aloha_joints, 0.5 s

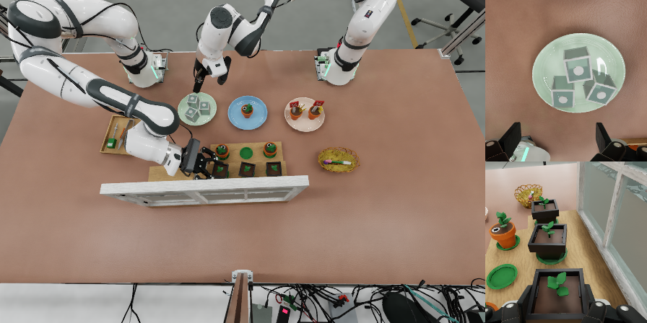R joints -26 58 63 -115 29 175 -99, 574 -84 124, 13 82 -56, 99 -16 0, 61. L joints 52 -54 -111 -100 -79 124 -111, 183 -191 174, -6 -41 -91, 99 -16 1, 86. Camera 823 26 935, -33 -2 -94, 0 100 -2
[0.905, -0.937, -1.944, -1.745, -1.383, 2.171, -1.936, 0.98, -0.454, 1.012, 1.099, -2.007, 0.499, 3.046, -1.730, 0.69]

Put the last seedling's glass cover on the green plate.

[0.905, -0.937, -1.944, -1.745, -1.383, 2.171, -1.936, 0.98, -0.447, 1.039, 1.093, -1.993, 0.491, 3.053, -1.741, 0.97]
